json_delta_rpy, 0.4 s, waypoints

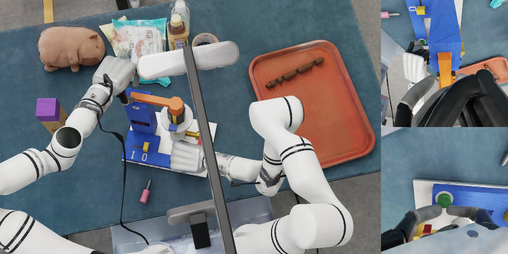R 289 -22 60, 13 -4 -99, 33 94 1, 5, tips 4 100 114, -12 108 146, -14 79 83, -30 81 74, -49 81 77. L 436 85 307, -19 -42 -89, 90 -44 2, 29, tips 4 92 122, 27 120 145, 27 71 84, 38 79 72, 51 86 60. Camera -53 46 1417, 31 -7 -95, -22 -98 0

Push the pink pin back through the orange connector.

{"right": {"grip": 0.04, "thumb": {"thumb_x": -0.1, "thumb_y": -0.1, "thumb_z": 0.4}, "index": {"index_x": 0.0, "index_y": 0.1, "index_z": 0.0}, "middle": {"middle_x": 0.0, "middle_y": 0.0, "middle_z": 0.1}, "ring": {"ring_x": 0.0, "ring_y": 0.0, "ring_z": 0.1}}, "left": {"position": {"x": -35.2, "y": 9.1, "z": 5.4}, "rotation": {"roll": 3.7, "pitch": -7.7, "yaw": -15.3}, "grip": 0.37, "thumb": {"thumb_x": 0.1, "thumb_y": -0.2, "thumb_z": 0.4}, "index": {"index_x": 0.0, "index_y": 1.1, "index_z": 0.3}}}
